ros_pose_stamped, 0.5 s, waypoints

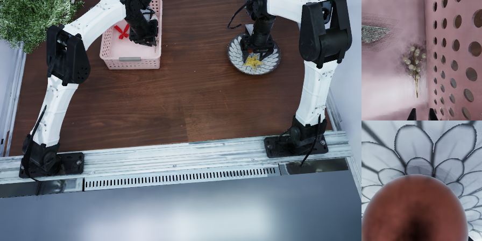R 346 -317 23, -14 3 -99, 1 -100 -3, 57. L 426 54 55, 8 -29 -95, -12 -95 28, 13. Camera -231 -8 843, 39 -2 -92, -8 -100 -1
right_pose: {position: {x: 0.3455, y: -0.3166, z: 0.0232}, orientation: {x: -0.998, y: -0.005, z: 0.068, w: 0.014}}
right_gripper: {position: 0.0572}
left_pose: {position: {x: 0.4264, y: 0.0535, z: 0.0546}, orientation: {x: 0.987, y: -0.053, z: 0.048, w: 0.144}}
left_gripper: {position: 0.0128}

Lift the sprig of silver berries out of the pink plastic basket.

right_pose: {position: {x: 0.3492, y: -0.3170, z: 0.0572}, orientation: {x: -0.998, y: -0.010, z: 0.063, w: 0.017}}
right_gripper: {position: 0.0563}
left_pose: {position: {x: 0.4277, y: 0.0487, z: 0.0152}, orientation: {x: 0.989, y: -0.049, z: 0.037, w: 0.136}}
left_gripper: {position: 0.0117}
